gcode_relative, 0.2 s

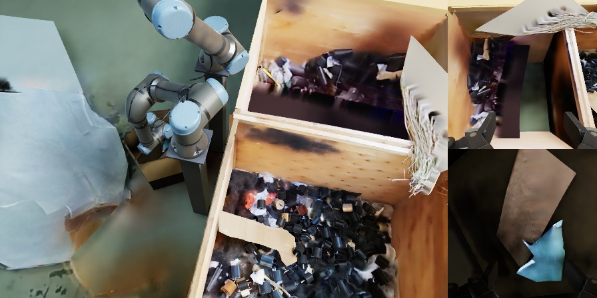R -297 98 199, 23 2 -97, -97 -4 -23, 88. L 378 293 1347, 48 0 -88, -1 -100 0, 87. Camera 286 -849 2229, -10 43 -90, 98 22 0

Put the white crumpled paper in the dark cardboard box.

T1 G91 G1 X5.4 Y-18.7 Z46.6 A-1.5 B-2.4 C5.5 S87.6
